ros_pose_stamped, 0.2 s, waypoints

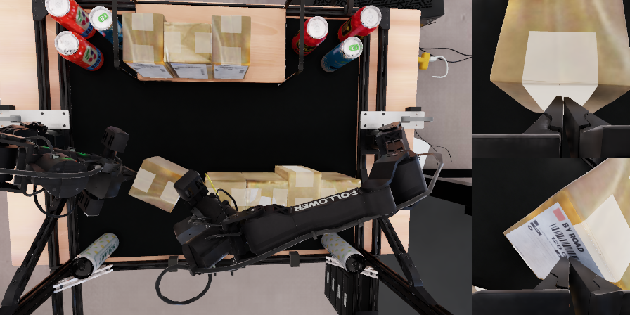R -125 87 165, 21 65 -73, 78 34 53, 0. L -76 198 170, -23 -61 -76, -92 40 -4, 0. Camera 6 6 751, -8 -7 -99, 0 -100 7
right_pose: {position: {x: -0.1247, y: 0.0868, z: 0.1647}, orientation: {x: -0.447, y: -0.815, z: -0.362, w: 0.071}}
right_gripper: {position: 0.0000}
left_pose: {position: {x: -0.0764, y: 0.1981, z: 0.1702}, orientation: {x: 0.508, y: -0.788, z: 0.207, w: 0.282}}
left_gripper: {position: 0.0000}

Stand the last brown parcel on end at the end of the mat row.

right_pose: {position: {x: -0.1758, y: 0.1033, z: 0.1392}, orientation: {x: -0.433, y: -0.718, z: -0.541, w: -0.073}}
left_pose: {position: {x: -0.0703, y: 0.1441, z: 0.1461}, orientation: {x: 0.385, y: -0.804, z: 0.159, w: 0.424}}
